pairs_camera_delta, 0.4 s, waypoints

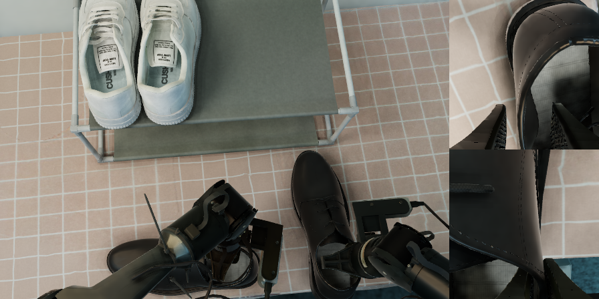R 227 191 833, 1 26 97, 100 -7 1, 6. L 2 168 850, 0 37 93, -18 91 -37, 27. Camera 956, 0 -29 -96

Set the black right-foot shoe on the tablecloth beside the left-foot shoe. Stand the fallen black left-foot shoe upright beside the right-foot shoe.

R: position x=-33 y=-62 z=+16 rotation rx=+3.3 ry=-8.2 rz=-26.3 grip=-6 | L: position x=+2 y=-11 z=-19 rotation rx=+1.3 ry=+2.3 rz=-4.1 grip=+1
